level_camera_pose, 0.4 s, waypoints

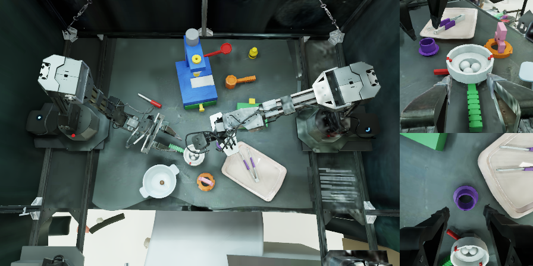R 96 924 234, 0 100 -1, 37 -1 -93, 48. L -77 916 214, 90 22 -37, -38 0 -92, 37. Camera 983, 1 96 27, 100 -1 0
R524731308500600499537499407048 L481729304590522463462500408037

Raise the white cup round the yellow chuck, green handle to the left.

R524731308500600499537499407049 L478733304589525463462500408038
